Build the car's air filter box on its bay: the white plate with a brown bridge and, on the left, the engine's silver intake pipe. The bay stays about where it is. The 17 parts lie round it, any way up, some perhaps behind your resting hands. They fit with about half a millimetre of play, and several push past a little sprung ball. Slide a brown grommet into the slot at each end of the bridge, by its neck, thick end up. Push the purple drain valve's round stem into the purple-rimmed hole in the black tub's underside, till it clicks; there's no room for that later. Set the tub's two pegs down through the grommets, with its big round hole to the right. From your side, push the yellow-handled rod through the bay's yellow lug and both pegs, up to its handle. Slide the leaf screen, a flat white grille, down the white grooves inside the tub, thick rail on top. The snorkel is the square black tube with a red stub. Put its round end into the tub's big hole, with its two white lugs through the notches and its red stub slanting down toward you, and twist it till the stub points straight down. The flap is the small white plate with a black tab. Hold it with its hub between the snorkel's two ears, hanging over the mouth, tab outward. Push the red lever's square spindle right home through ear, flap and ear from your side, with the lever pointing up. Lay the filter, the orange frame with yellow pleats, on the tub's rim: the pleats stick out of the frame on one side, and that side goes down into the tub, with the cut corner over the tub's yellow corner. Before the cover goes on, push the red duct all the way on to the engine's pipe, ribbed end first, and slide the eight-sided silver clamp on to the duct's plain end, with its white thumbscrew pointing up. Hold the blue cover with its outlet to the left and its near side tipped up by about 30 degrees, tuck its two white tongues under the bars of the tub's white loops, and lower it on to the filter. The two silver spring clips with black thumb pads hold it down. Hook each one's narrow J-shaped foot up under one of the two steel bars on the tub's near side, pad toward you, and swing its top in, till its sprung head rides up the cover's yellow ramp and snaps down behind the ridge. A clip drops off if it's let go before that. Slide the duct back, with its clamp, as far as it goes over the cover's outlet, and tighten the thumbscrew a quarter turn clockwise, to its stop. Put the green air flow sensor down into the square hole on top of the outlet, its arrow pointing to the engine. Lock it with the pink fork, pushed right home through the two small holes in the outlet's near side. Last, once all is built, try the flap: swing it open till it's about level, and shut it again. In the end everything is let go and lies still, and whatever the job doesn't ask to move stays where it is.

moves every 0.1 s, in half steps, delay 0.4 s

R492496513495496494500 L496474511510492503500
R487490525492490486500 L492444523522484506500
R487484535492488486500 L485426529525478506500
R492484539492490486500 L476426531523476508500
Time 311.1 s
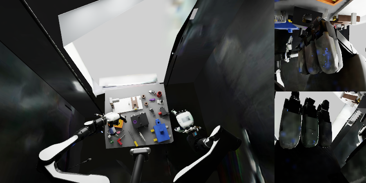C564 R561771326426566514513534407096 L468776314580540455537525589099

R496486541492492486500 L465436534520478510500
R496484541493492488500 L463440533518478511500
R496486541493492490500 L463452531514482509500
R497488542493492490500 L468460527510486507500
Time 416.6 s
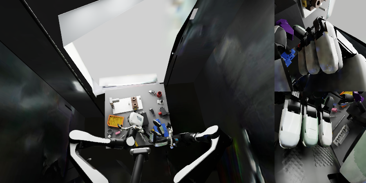C564 R515760314445541573581506558069 L492777326528595517523477595012

L500504497
L500504497
hold
L500506500
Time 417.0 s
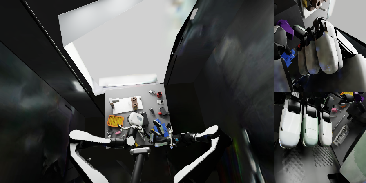C564 R515760314445541573581506558069 L492777326528595516522477595012

L500512503501502502493
L497504502
L494494502501498502493
L494498499
L498502497498500501493
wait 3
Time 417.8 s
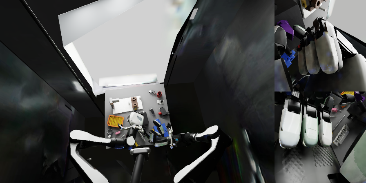C564 R515760314445541573581506558069 L492777327527595517523477594012

hold
L499500498500500500524
L499500498500500500524
L499500498500500500517
L500500500500500500511
L500500500500500500508
L500500500500500500506
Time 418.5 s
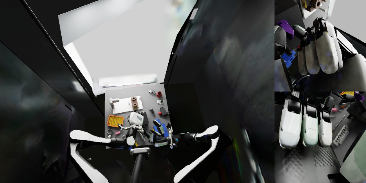C564 R515760314445541573581506558069 L491778327527595517523477594015

L500500500500500500505
L501498502500500500505
hold
L497480500
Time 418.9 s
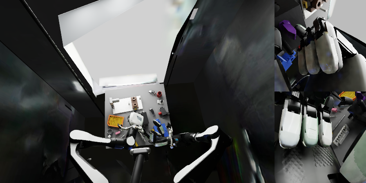C564 R515760314445541573581506558069 L491778326527595516523477595025

L492464499504500499500
L490452497
L489452496
L490470497
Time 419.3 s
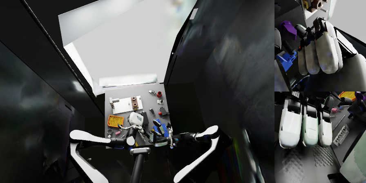C564 R515760314445541573581506558069 L491778326526595515523479595026

L494488499500500500500
L496498501
hold
hold
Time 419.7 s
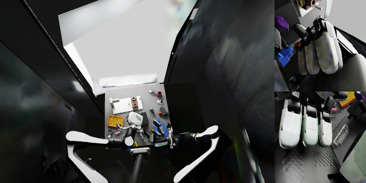C564 R515760314445541573581506558069 L490771325527595517524477594026

L501496502
L501496502
hold
R487504512492508496500 L485480504496498495500
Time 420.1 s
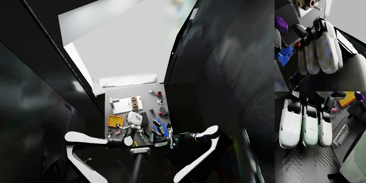C564 R515760314445541573581506558069 L489770325526595516523478595026

R475506524486516491500 L472460506492496489500
R469506526484518489460 L449450516489492486500
R471506522484518489460 L432450523489490486500
R479506516488514491464 L438462521492490489500
R478508511488510491480 L435468527494490489500
R474512512487510492491 L430474530492490489500
R472510513487512492500 L430476530492490489500
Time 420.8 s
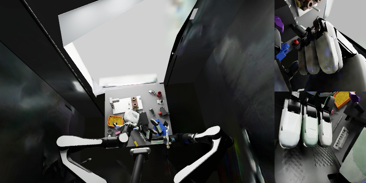C564 R510762318456552573587506548044 L483763326534594508520485597026

R474514512486514491500 L421474538493488488500
R476518511486514491500 L419476536493490488500
R480516507487510492500 L431478532494490489500
R482524506484512492500 L429480531492488489500
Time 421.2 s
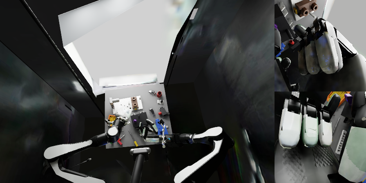C564 R507763321464560572591505542025 L474759329539592503517489598026

R483532508484516489500 L427480533490490487500
R487526502487510492500 L446482528496492488500
R492516496492502496500 L440484530496490491500
R499506498 L435484529493492490500
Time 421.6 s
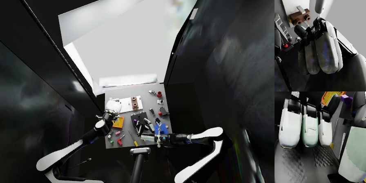C564 R503766323474568569595503533025 L461756334544590499512495599026

L452486523494492489500
L450486523494490489500
L448488521493492490500
L450486523493492490500
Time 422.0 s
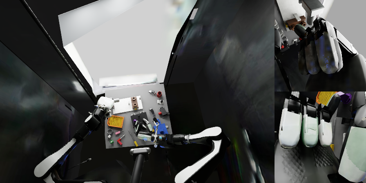C564 R501770324481574565596501527025 L451753338549587495510500600026

L453486521494492492500
L463488518494494492500
L472490516495496494500
L477492512496496495500
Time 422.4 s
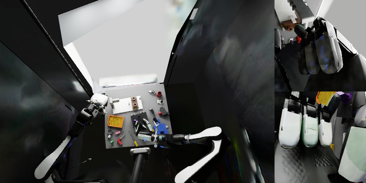C564 R501770324481574565596501527025 L441750343554584493507504600026

L483494510
L487494510498498497500
L486494508
L486494508496498498500
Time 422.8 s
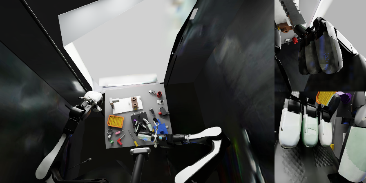C564 R501771324481574565596501527025 L434749345557581492504507600026

L489496506
L495498504
L498502501
hold
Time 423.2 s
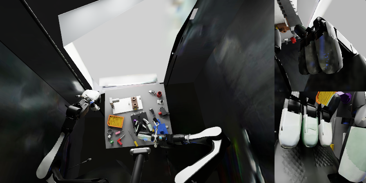C564 R501771324481574565596501527025 L431748347559580491503509600026

hold
hold
hold
hold
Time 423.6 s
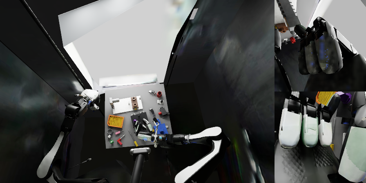C564 R501771324481574565596501527025 L431747347559580491503509600026

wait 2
R503516500
R504528499
R505530496
R500524497
R499520498
R499516498
R499516498
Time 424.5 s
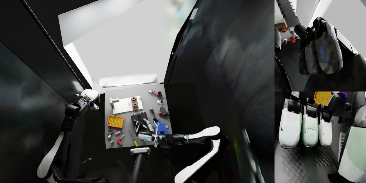C564 R502774324482574565596500527025 L431747347559580491503509600026

R499516498
R499516498
R499512498
R497504500
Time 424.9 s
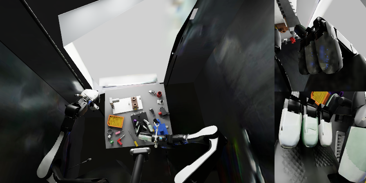C564 R502777324481574565596500527025 L431747347559580491503509600026

R497498500
R497496500500500500477
R499498498500500500477
R499498498500500500488
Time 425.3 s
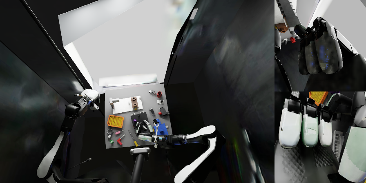C564 R502780324481574565596500527025 L431747347559580491503509600026

R499498498498500501493
R497498500498500501493
R498498501500500500493
hold
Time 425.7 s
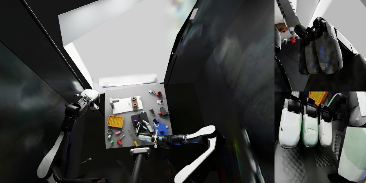C564 R502780324482574565596500527011 L431747347559580491503509600026

hold
hold
hold
R498476501501500502493 L518494497505498486500
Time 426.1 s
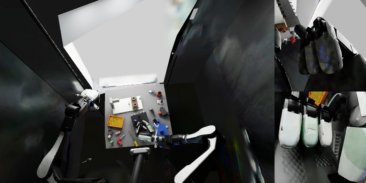C564 R502780324482574565596500527011 L431747347559580491503509600026

R501452504502500503493 L534490495512494473500
R503428508503502510493 L541488494513494470500
R506414511502504516493 L534490492512496476500
R506426508501504514493 L528492494508498481500
R510426510496506518493 L536490495509500478485
R514424512490508523493 L542488496508498474485
R512434513494506519493 L534490495506498481492
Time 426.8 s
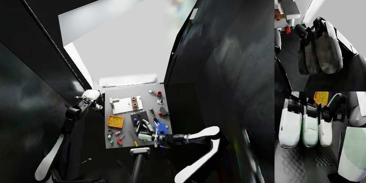C564 R502772325480575563597504526011 L438745347572570498501502600026

R516432515493506520493 L536490495504500479500
R522430516485506524493 L548486497505500471500
R527418522488508527493 L560486497505500466500
R532418529489508528493 L568490497506502468500
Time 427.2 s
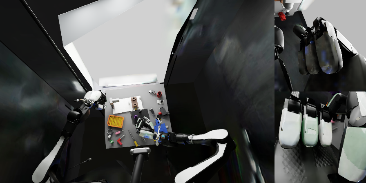C564 R504758326473576559596519520011 L446743347583556503499496600016

R537424532489508528493 L565490496503502468500
R539424538489506528493 L562488493502502466500
R529450528496504518493 L541494494503504480500
R527450529499504518493 L536496495501502482500
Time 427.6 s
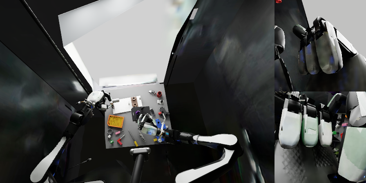C564 R507748329463578550593535513011 L454740347592540505497493600016

R525446529491502524493 L543490497500500470500
R518432537494500532493 L552486496499500466500
R513430540497500535493 L554490495500502467500
R499434538499498538493 L552488496499502466500
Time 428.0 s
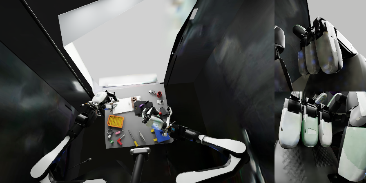C564 R513737334451576543585552505011 L463737347598519506495492600016

R488436537503496538493 L550490497499502466500
R473442533506494538493 L547492499499500466500
R463446533508496537493 L542492503499500466500
R453470531508500534493 L540492503497500467500
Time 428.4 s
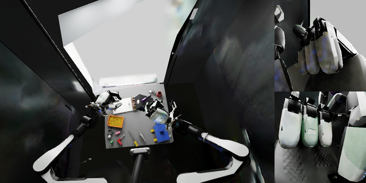C564 R515725341435565539572569502011 L472734347600495507493493599016

R449492526505502529493 L536494501498500471500
R454506515500500523493 L527496499499500478500
R464514509500498513493 L516498498499500488500
R478516507499500506493 L507498500
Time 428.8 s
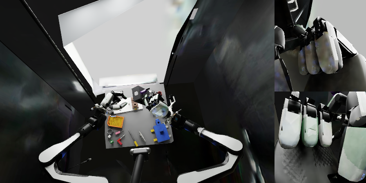C564 R512716347424549541556582506011 L479732347596474507491495600016

R488516511
R492512509
R493510508501502504493
R492508506 L499498498
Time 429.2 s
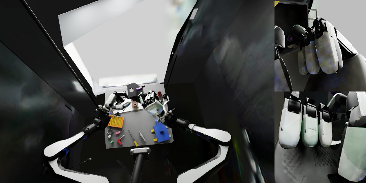C564 R504718351419540543547588506011 L484731347592462508491498600016

R491508504 L499498498
R495506504 L500498500
R498498501
R500492500
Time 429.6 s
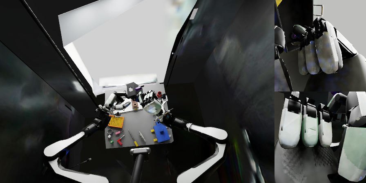C564 R503721353419540544546589505011 L484731347592462508490498600016

R500490500
R500492500
R503494500
R503494500
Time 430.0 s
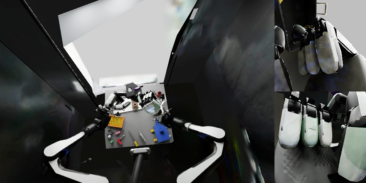C564 R502722353419540543546589505011 L484731347592462508490498600016

R503494500
R502494499
R502494499
R503494500
R503494500
R503494500
R502494499
R503494500
R502494499
R502494499 L514500505
R500496500 L526500508
R500496500 L524500505
R500496500 L525498496
R500494500 L522496496
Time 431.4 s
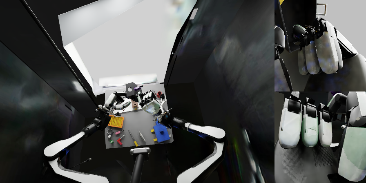C564 R502722354419540543546589505011 L484731348592462509490498599016

R502494499 L521494494502502499500
L516496495
L515496496
L516494498
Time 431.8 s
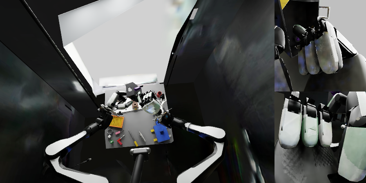C564 R502722354419539543546589505011 L487730349592463509489497599016

L517494500
L515496496
L508500497
L502504499
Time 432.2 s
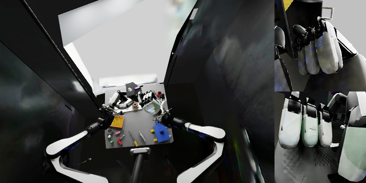C564 R502721353419539543546589505011 L489729349592462508490497599016

L500504500498500501486
L500502500498500501486
L502502499500500500494
hold
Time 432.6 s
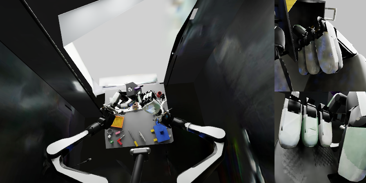C564 R502721353419539544545589505011 L491729349592462508490497599016

hold
hold
hold
hold
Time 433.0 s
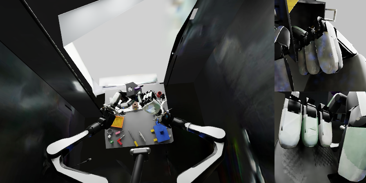C564 R502721354419539544545589505011 L491729348592462508490497599002

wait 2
R498500501498500501525
R498500501498500501525
R500500500500500500518
R500506500499500498512
R498508501499502498508
R498510501498502497506
R497510500498500497505
R497510500498500497505
